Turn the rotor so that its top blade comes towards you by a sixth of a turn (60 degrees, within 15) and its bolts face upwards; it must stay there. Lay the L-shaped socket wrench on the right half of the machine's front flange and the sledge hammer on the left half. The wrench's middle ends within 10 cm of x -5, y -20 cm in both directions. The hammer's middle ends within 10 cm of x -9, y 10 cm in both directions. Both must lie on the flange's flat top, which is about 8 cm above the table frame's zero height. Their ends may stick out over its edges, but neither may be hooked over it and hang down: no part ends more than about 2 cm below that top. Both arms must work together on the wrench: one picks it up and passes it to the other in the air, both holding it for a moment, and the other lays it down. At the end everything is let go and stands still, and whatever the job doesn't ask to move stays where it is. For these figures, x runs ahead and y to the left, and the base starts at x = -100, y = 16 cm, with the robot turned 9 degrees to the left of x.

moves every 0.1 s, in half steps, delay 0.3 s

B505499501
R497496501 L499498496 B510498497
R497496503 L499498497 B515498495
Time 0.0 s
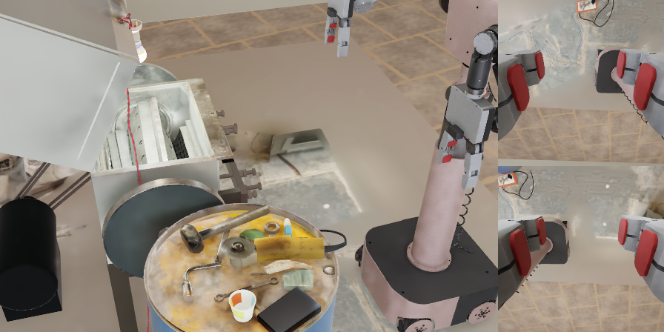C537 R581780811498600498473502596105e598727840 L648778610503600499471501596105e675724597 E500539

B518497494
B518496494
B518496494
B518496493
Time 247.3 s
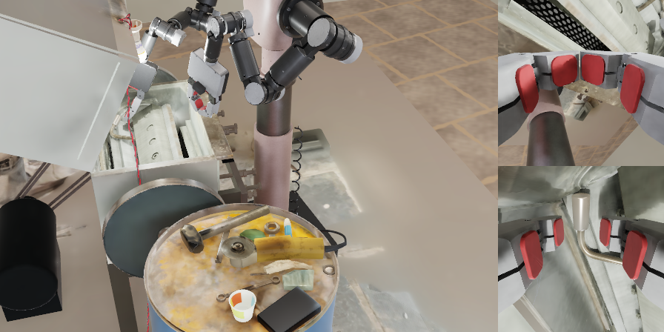C537 R364838779457590493590542486056e437760837 L452800726481594529431466564000e504749674 E494560

hold
R498504499
R496504499
R498504499
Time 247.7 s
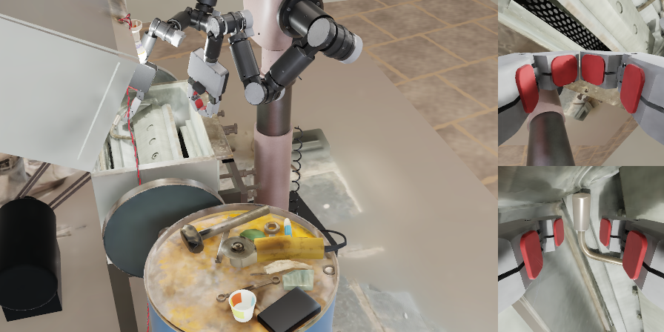C537 R364838779457590493590542486056e437760837 L452800726481594529431466564000e504749674 E494560

R498504499
R496504499
R498504499
R498504499
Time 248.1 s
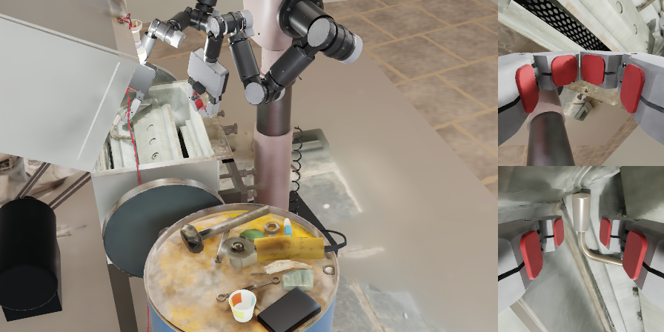C537 R363839779457590493590542486056e437760837 L452800726481594529431466564000e504749674 E494560

hold
R498504499
R496504499
R498504499
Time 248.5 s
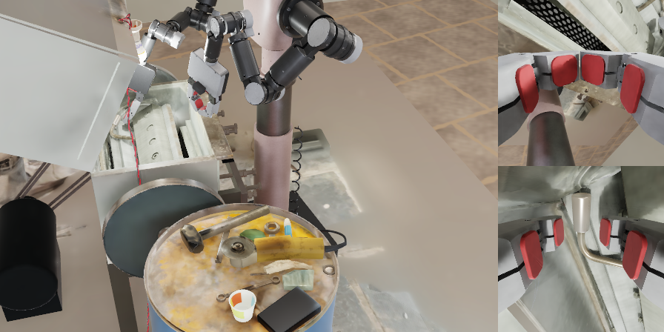C537 R363840779457590493590542487056e437759837 L452800726481594529431466564000e504749674 E494560

R498504499
R498504499
R496504499
R496504499
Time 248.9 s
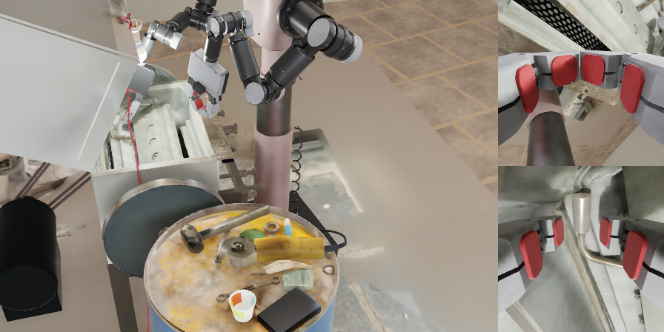C537 R362841779457590493590542486056e437759837 L452800726481594529431466564000e504749674 E494560

hold
hold
hold
hold
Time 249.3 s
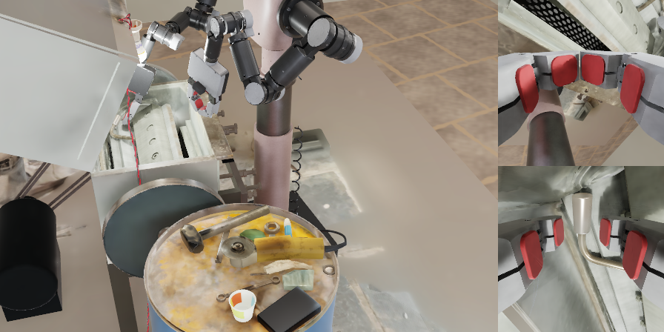C537 R362842779457590493590542486056e437759837 L452800726481594529431466564000e504749674 E494560

hold
R497502501
R497502501
R497500501
R496500501
R494500500
hold
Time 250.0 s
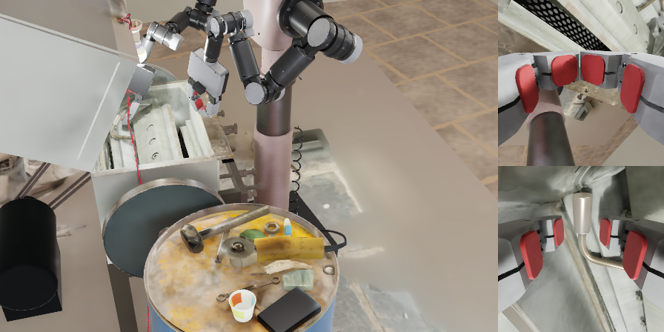C537 R362842779457590493590542486056e437759837 L452800726481594529431466564000e504749674 E494560

R497502501
hold
R497502501
R496502501
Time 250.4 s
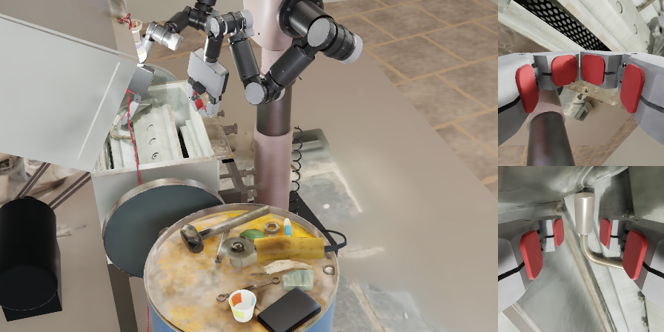C537 R361842779457590493590542486056e436759837 L452800726481594529431466564000e504749674 E494560

R496502501
R496502501
hold
R498502499
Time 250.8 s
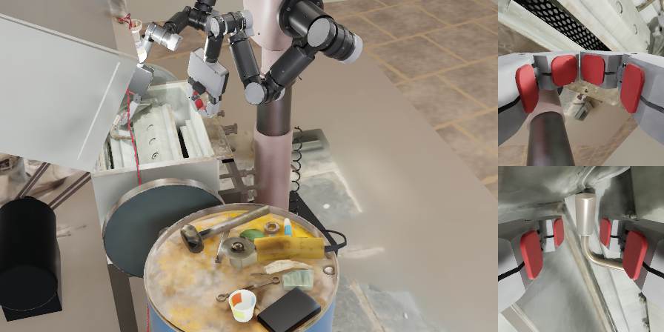C537 R360842780457590493590541486056e436759837 L452800726481594529431466564000e504749674 E494560

R498504499
R498504499
R498504499
R498504499
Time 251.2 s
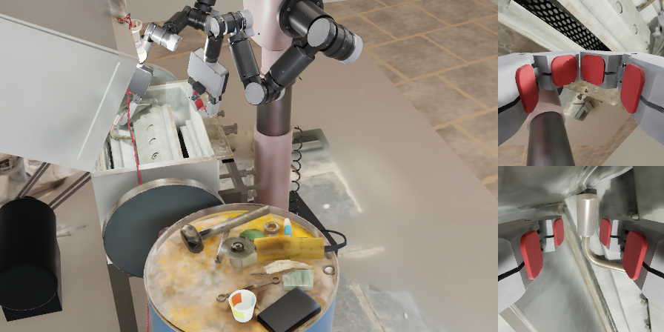C537 R359843780457590493590542486056e436758837 L452800726481594529431466564000e504749674 E494560

R496504499
R498504499
R498504499
R498504499
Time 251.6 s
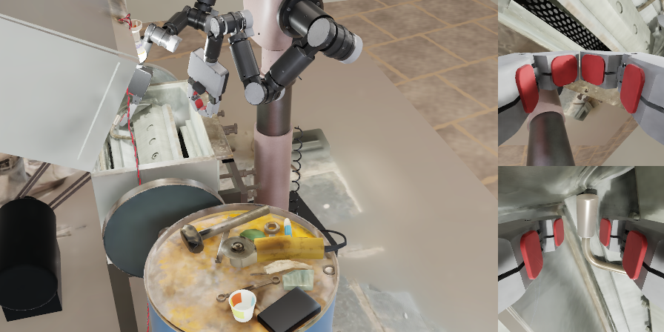C537 R359844780457590493590542486056e436758837 L452800726481594529431466564000e504749674 E494560

R498504499
R498504499
hold
R498502499
